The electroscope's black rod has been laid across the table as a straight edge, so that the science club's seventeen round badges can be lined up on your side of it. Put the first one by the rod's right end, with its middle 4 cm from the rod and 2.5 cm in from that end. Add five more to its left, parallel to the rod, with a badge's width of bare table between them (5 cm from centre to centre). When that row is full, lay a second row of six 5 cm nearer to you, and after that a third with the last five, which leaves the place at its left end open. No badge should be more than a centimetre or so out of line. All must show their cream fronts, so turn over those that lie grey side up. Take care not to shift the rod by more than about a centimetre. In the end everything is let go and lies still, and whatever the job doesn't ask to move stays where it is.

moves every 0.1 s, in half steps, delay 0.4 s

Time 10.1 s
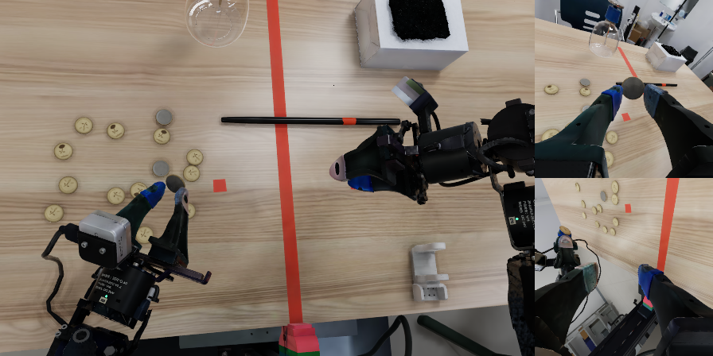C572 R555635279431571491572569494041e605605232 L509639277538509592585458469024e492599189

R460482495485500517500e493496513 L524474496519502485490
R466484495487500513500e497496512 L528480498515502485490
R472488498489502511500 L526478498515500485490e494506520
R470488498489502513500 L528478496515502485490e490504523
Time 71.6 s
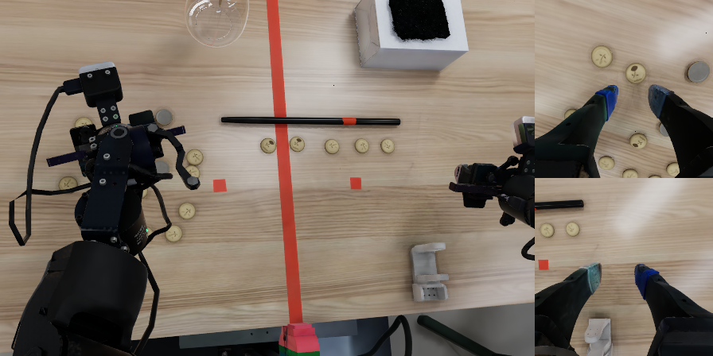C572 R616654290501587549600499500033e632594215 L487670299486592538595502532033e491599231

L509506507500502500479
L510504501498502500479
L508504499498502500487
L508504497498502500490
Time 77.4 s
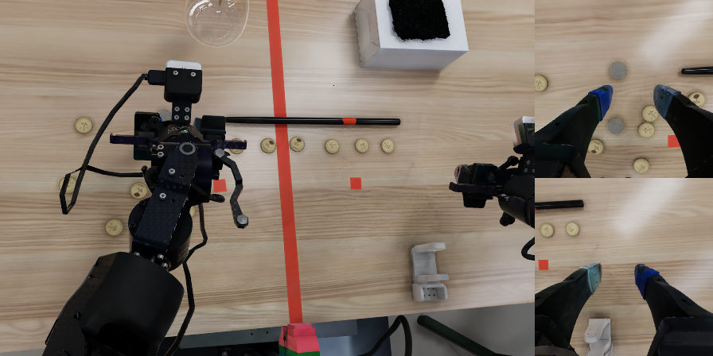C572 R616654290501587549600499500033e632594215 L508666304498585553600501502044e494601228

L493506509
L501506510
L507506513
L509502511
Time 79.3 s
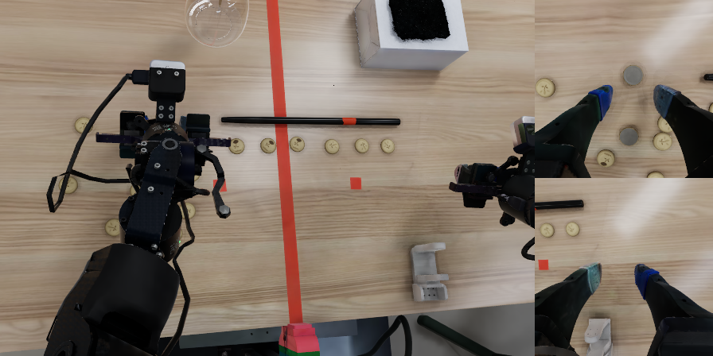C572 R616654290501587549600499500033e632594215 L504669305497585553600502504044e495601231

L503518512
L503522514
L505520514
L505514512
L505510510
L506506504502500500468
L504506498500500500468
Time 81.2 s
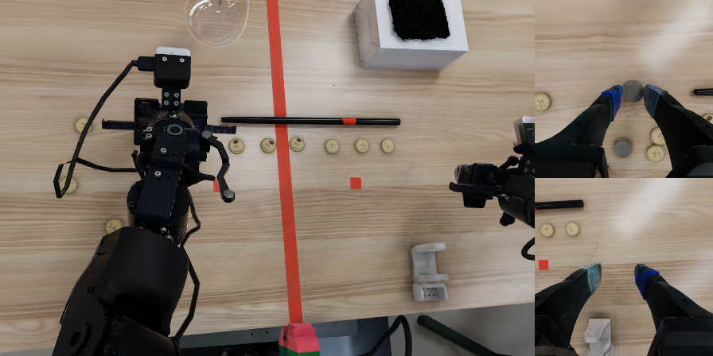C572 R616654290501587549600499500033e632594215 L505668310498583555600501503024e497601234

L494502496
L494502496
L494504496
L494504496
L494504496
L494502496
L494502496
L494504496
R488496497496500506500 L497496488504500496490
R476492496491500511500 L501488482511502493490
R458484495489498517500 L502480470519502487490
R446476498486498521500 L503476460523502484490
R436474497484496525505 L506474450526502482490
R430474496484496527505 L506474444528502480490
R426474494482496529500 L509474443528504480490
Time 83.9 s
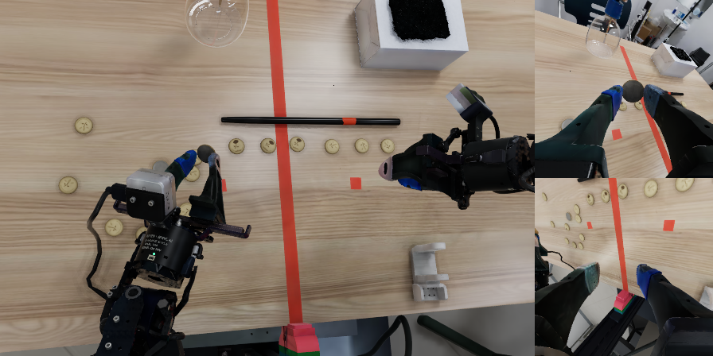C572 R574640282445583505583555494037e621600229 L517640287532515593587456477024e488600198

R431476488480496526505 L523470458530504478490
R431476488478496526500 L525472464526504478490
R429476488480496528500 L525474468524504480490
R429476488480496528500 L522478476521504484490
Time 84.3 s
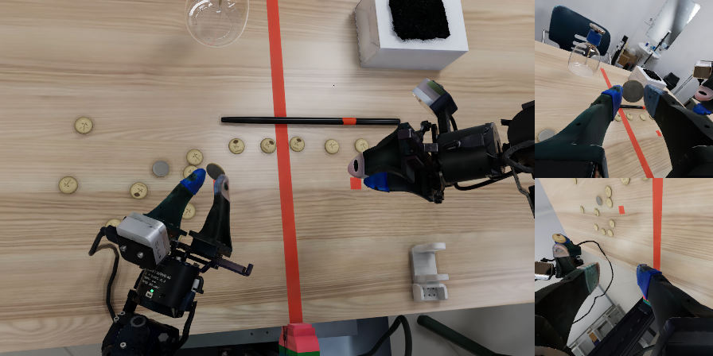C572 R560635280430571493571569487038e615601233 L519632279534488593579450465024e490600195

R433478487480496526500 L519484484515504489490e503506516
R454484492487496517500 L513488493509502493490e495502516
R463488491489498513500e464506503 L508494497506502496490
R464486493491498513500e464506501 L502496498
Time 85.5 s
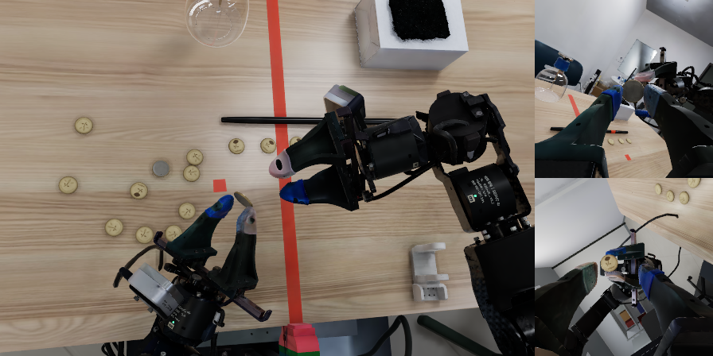C572 R533626274411536472544583467042e597604238 L525623270532457585568448448024e494603197

R484494497498500506500
R488494499
R494496500 Le491498507
Le491498507
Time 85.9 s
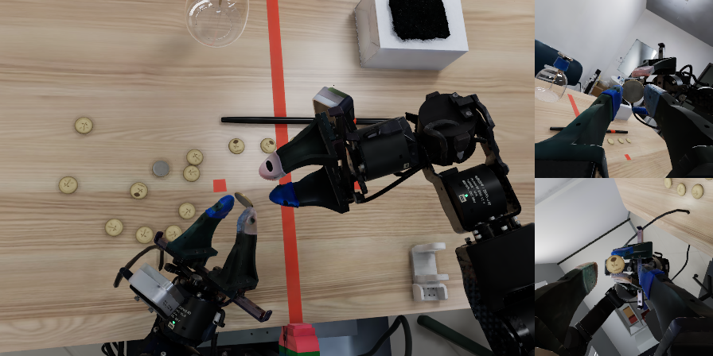C572 R530625273410532471541584465042e595604238 L525623270532458585567448448024e494603197

R498498502
L494500502
R498498502 L496500502
R498498502
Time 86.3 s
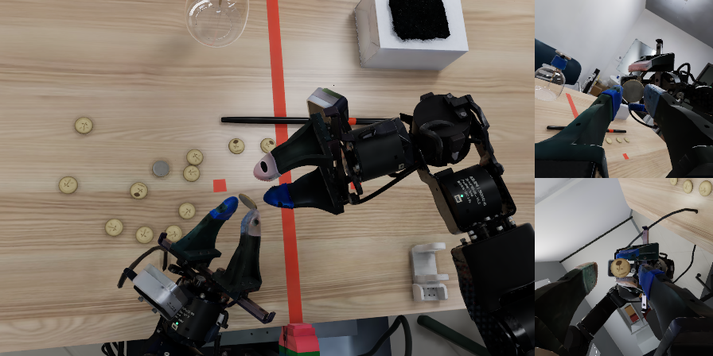C572 R528624273409531470540584464042e594605238 L527623270533458584567447448024e494603197

R498498502
R498498502
R498498502
R498498502
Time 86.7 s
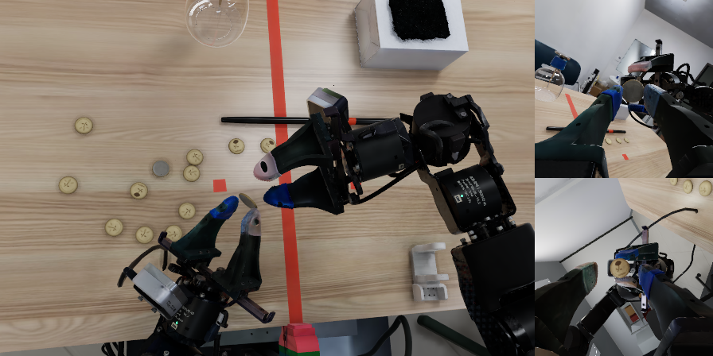C572 R528624273409530471540584464042e594605237 L526623270533457584567447447024e493603198

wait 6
R493500491
R487500485
R487500483
R491500485
R491502485
R489502483
R491502487
R493500489
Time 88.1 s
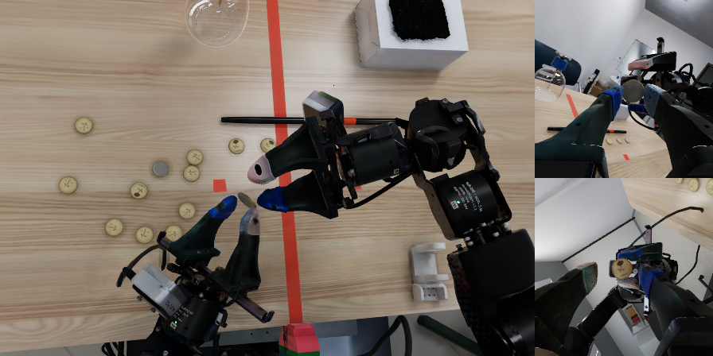C572 R526624272409529472538585464042e594605236 L526623270533457584567447447024e493603198

R493500489
R495502490498498500484
R498502494498498500484
R500502496500498498476
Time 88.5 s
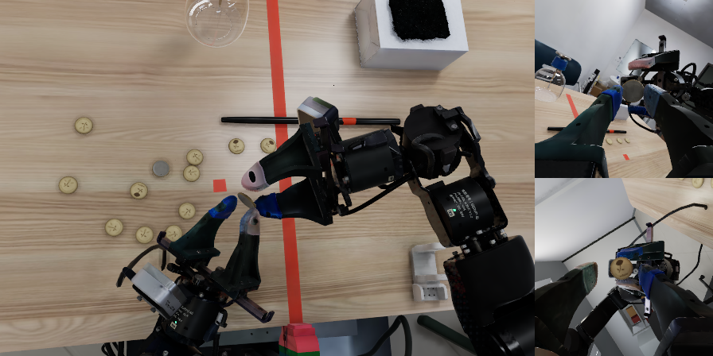C572 R525624270409529472538585464042e593606235 L526623270533457584567447447024e493603198

R498500496500498500484
R498498496500498500489
R498498496500498500489
R498498496500498500489
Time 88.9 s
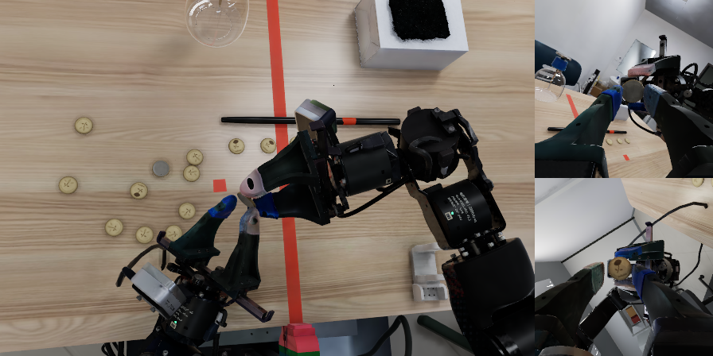C572 R524624269409530471539585464026e593606234 L526622270532457584567447448024e493603198

hold
R498500496
R498500496
R498500496
R498500496
R498500496
R498500496
R498500494
R498500494
hold
L500500500500500500516
L500500500500500500516
R500500500 L498500498500500500511
L496500498
R506500504 L493498491
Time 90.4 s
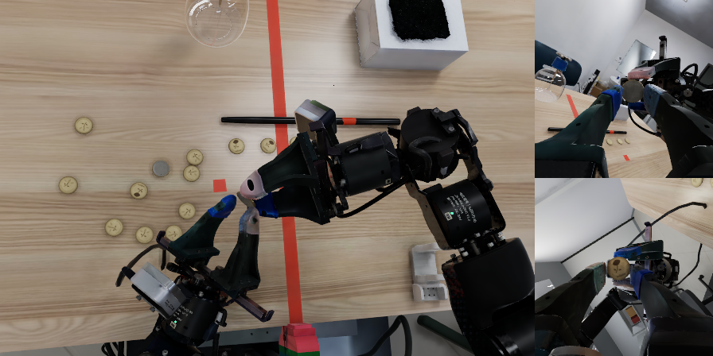C572 R524624269409530471539585464024e593606234 L526623270532457584567447448025e493603198

R507500509 L489498487
R521508516504500494490 L483506485494498502500
R533514519511500489490 L481512486486496503500
R550526522520502482490 L475520488475494508500
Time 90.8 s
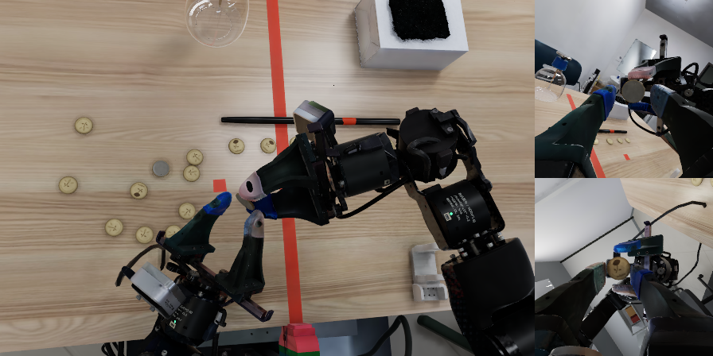C572 R524624269409530471539585464024e593606234 L526623270533458584567448448038e493602198

R561532521524502476490 L469526487471492512500
R565538521528502472490 L467530487467492513500
R567542519528500472490 L469534489463490513500
R543528510518500481490 L479520492477494508500
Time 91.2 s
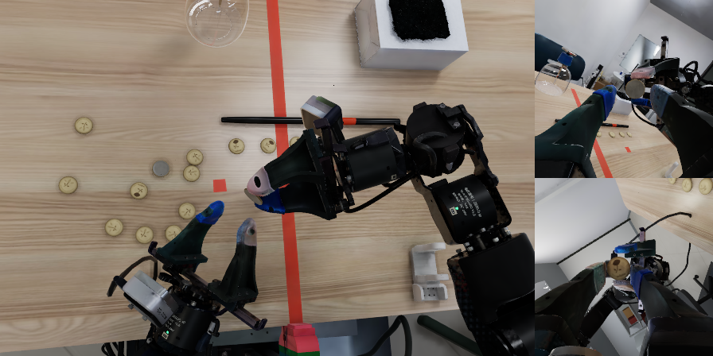C572 R528626271410535472543584467024e595605235 L524624268533464587569446452038e490600195

R543526510518502481490 L481520490477494508500
R553534512524500476490 L476528494469492512500
R569544518531500468490 L470530494463492513500
R569542518531502468490 L470532494463492513500
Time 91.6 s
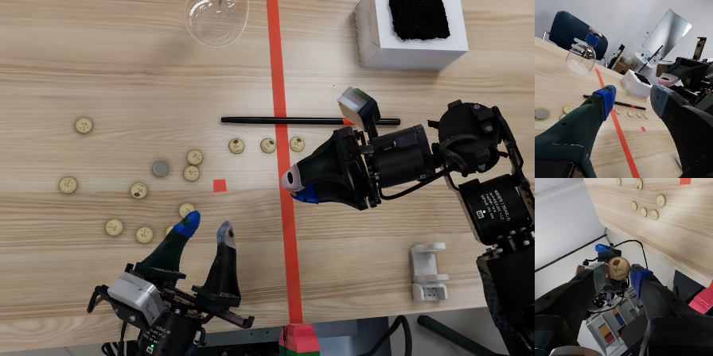C572 R539633275418553480557580481024e602605235 L518630267530487595576443468038e485595190

R567540515528500470490 L471532492465492513500
R567542515528500470490 L473532492465492513500
R567542515528500470490 L472530494463490513500
R567540513528500470490e540490477 L472528496465490513500
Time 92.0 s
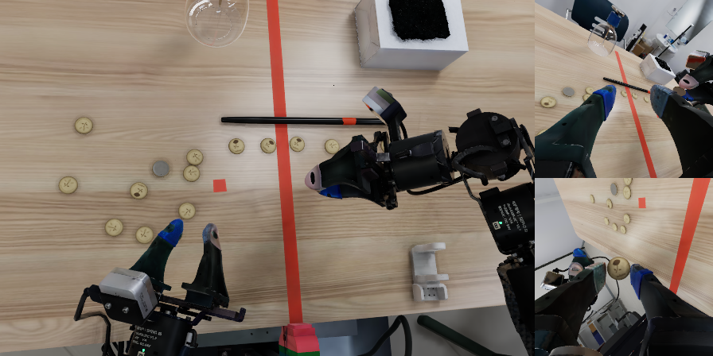C572 R549640278428569491570571494024e608604232 L514637266525511596582445485038e482590188

R567540513528500470490e538488477 L474528496465492513500
R569540514528500470490 L474528496465492513500
R567540513528500470490 L474526498467492511500
R567540513528500470490 L474524502467492513500
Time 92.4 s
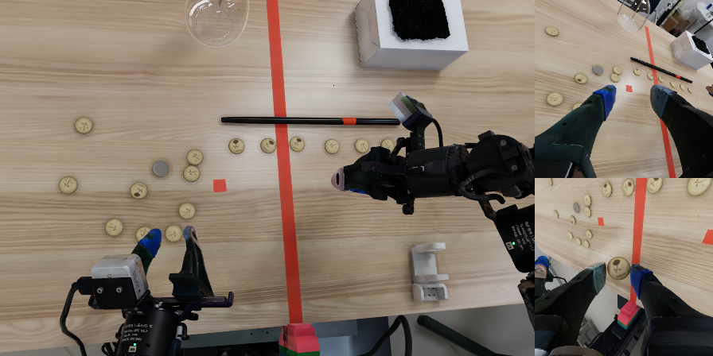C572 R562648281444583507583556506024e614604228 L508644265516539591588453505038e478586187

R565540511528500470490 L473524506467492513500
R567540511526500470490 L475522508469492512500e509518511
R563542511524500472490 L475522508469492514500e513526511
R559544513522500474490 L475524508469488514500
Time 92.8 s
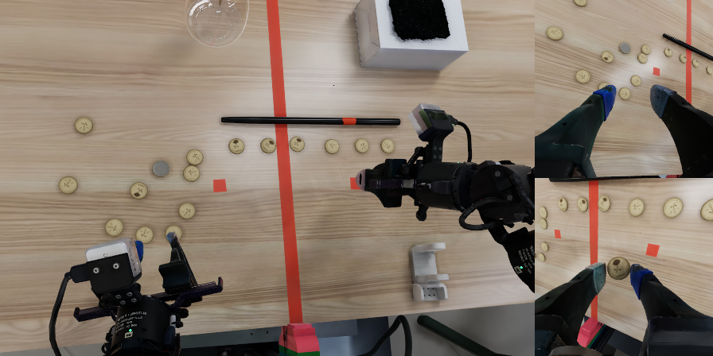C572 R575656285462589526592535515024e620602224 L503652262505563577591466522038e476584189

R549542512518500479490 L481526513473490510500
R539540511513502483490 L483528517475492510500
R527532510509502489490 L484528519479494508500
R513526509505500492490 L488524523485496507500e520530528
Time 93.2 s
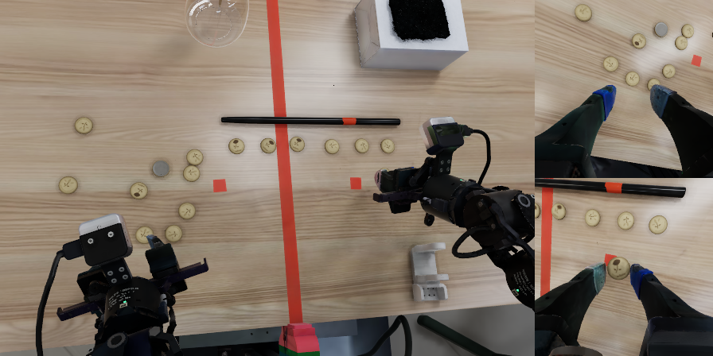C572 R587664289479587544597513520024e622601220 L496659261493582557593484534038e476587192

R509518511 L490520521492498505500e521528518
R501512512 L495520518496496502500
R501506508 L497514516
R500500506 L501510516
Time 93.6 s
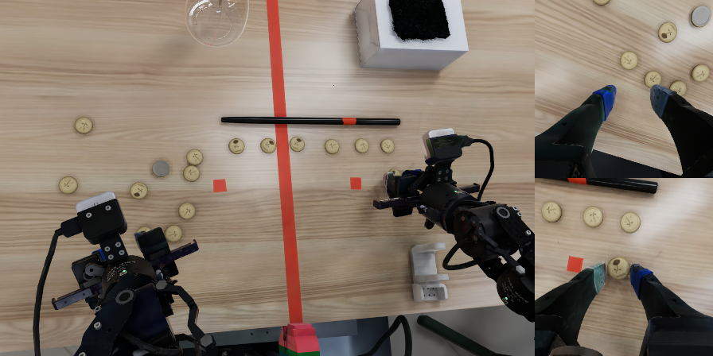C572 R594671291489585551598501520024e621602220 L492665261484590540591498540038e478591199

L505506508
R502498504 L508504505e517512493
R502498502502500500514 L506500504e517514489
R502498504502500500510 L506502500
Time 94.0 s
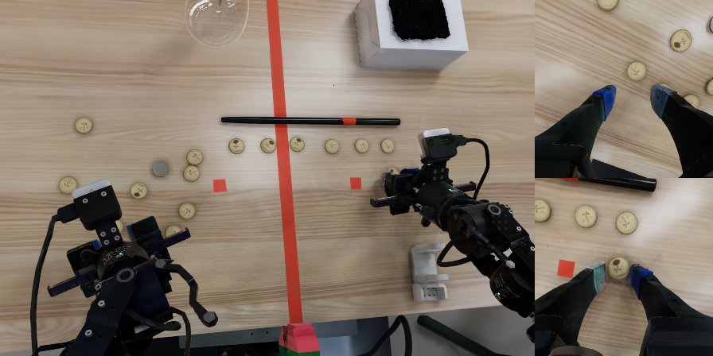C572 R595674292490585552598499520024e619603221 L490668263481591536591502542038e480594201

R504488502500500500507 L506504496
R504480502 L506502498
R512468501500502500500 L504502500
R526466498500506498500 L504502500e519512489
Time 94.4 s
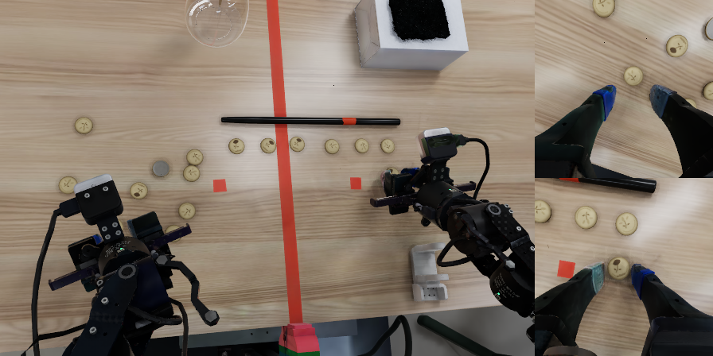C572 R594673292490585552598499520030e619603221 L490668265481591537591502542038e482596201

R542462497498510498500e520490480 L504502500e521514488
R548460496498512500500e522488478 L506504496
R559458495498514500500 L506504495
R559462495498514498500 L504502498
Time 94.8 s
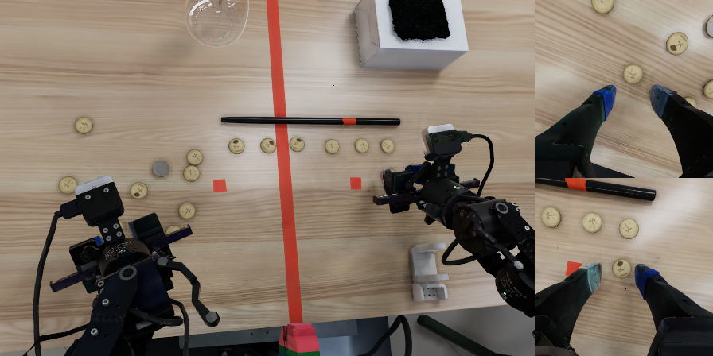C572 R595669292490585552598500520034e621602221 L490669265481591537591502541038e483596200

R542472497498510498500 Le517510491
R532478497498508498500 L504502500e521512490
R530480496498508498500 L506502498
R532480499498508498500 L506504496
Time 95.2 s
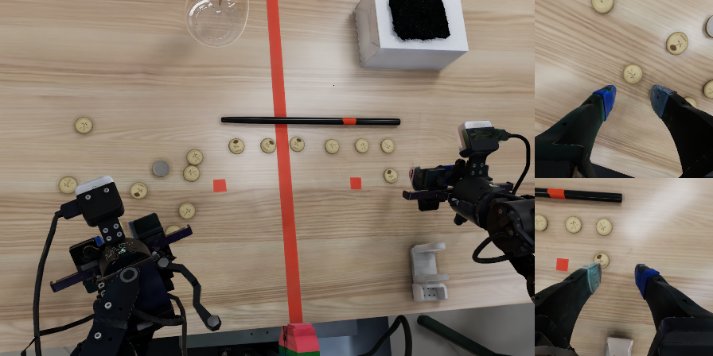C572 R604662292494586551599500511034e625599217 L490669264481591537591502542038e485598199

R524484498 L504502500
R520486498500504500500 Le519510491
R518488497 Le523512490
R520488500500504498500 L506504496
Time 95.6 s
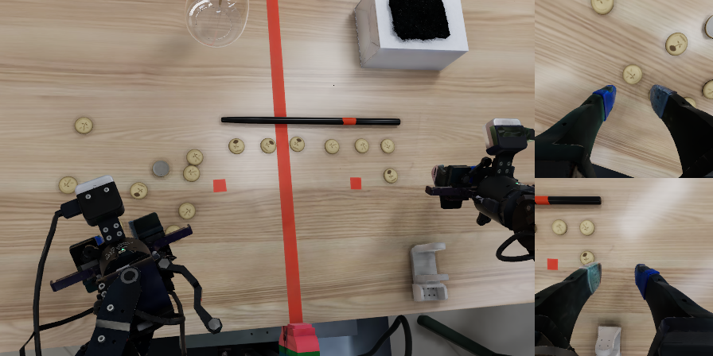C572 R610658291497587550600500505034e628597216 L490669264481591537591502542038e487599198

R520490500498504498500 L506504495
R514492499 L504502498
R514490499500504498500 Le519510493
R514490499 Le523510494
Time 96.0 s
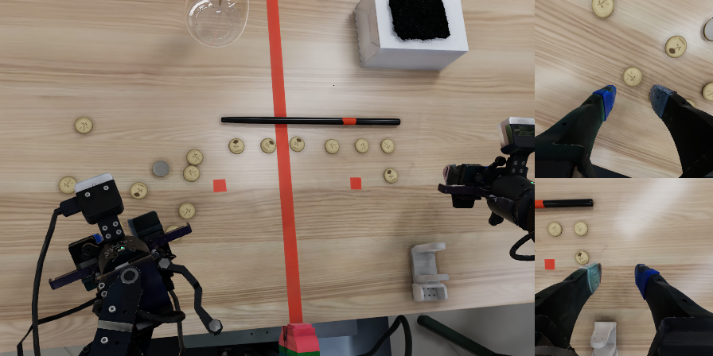C572 R613656291498587550600500503034e630595215 L490668265481591537591502541038e489600197

R512494499 L506502498
R508496499 L506504496
R506498498 L504502498
R506496500
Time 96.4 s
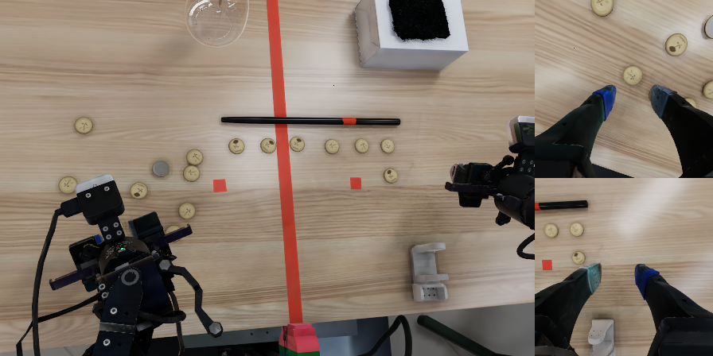C572 R615655290500587549600500501034e631595215 L490668265481591537591502541038e490601196

R506496500
R506496500
R506496500
R506498500
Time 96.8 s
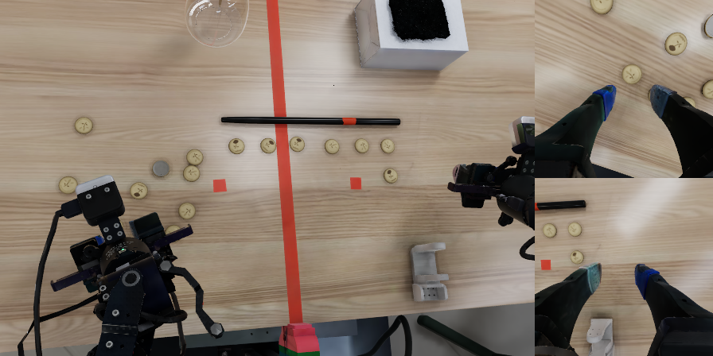C572 R615654290500587549600500500034e631594214 L490669264482591537591502542038e492601196

R506498500
R504498500
R504498500
R504498500
R504498500
R504498500
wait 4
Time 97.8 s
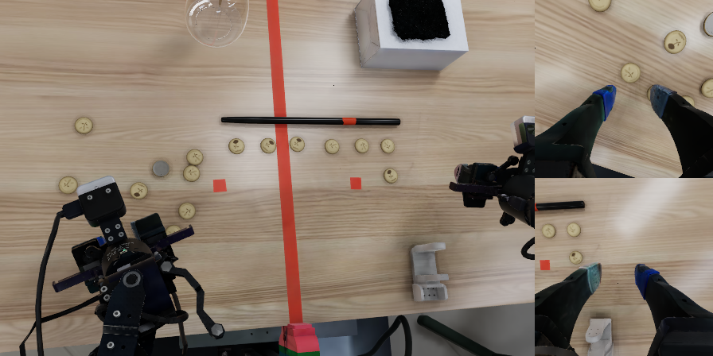C572 R616654290500587549600499500034e631594214 L491669264482591537591501542038e492601196

L496510504
L493520509
L491524511
L495518518
L497512514
L501510512e517510509
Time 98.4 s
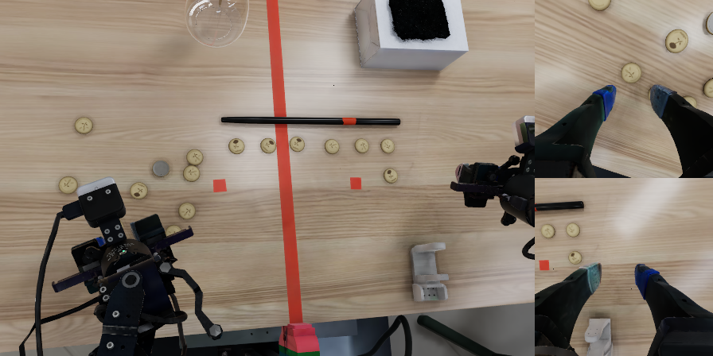C572 R616654290501587549600499500034e631594214 L490670264482591536591502541038e492602196

L504506506498500498475e518510505
L504508496496498496475
L500506494496498498485
L498506494496498500489
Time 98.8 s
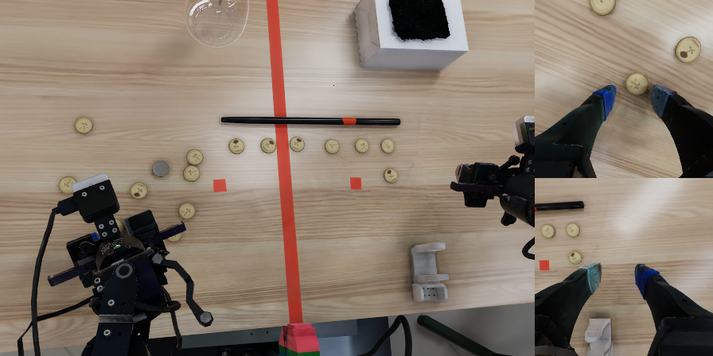C572 R616654290501587549600499500034e631594214 L488673267481591537591502541038e494603198

L498484494496498500489
L501462492496498500489
L500468498
L492486499
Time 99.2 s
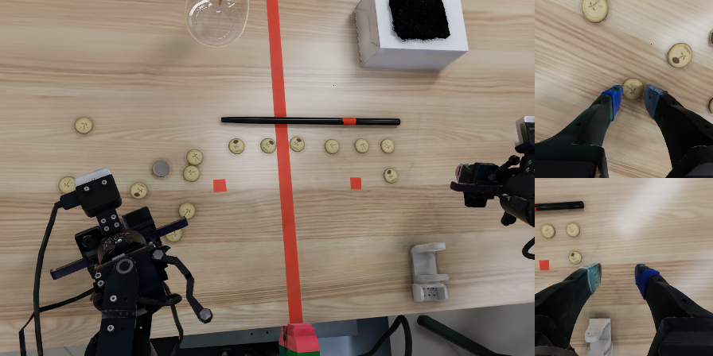C572 R616654290501587549600499500034e631594214 L489673268482591538591500541024e495604199

L492500495
L492500497
L492498499
L494498500
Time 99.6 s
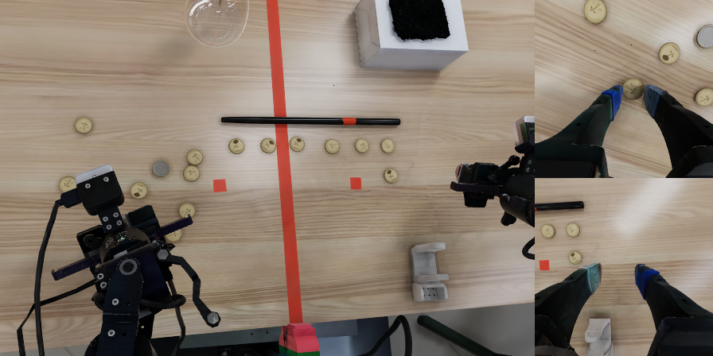C572 R616654290501587549600499500034e631594214 L491669268483591537591500542024e494603198

L494498500
L494498500
L494500500
L494500500
L496498500
L496498500
L496498500
L496500500
L496500500
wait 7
L512496501500504500490
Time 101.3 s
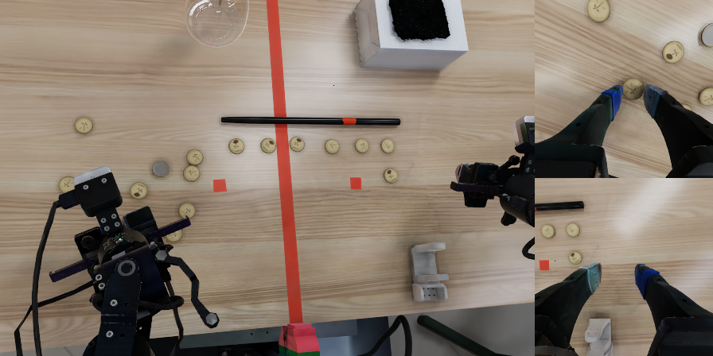C572 R616654290501587549600499500034e631594214 L490669267483592536591500542024e494603197

L524492504500508500490
L543492510502516500490
L557494511500520500490
L569494514500522498490
L573492520502522498490e531516509
L577492520502522496490e537518509
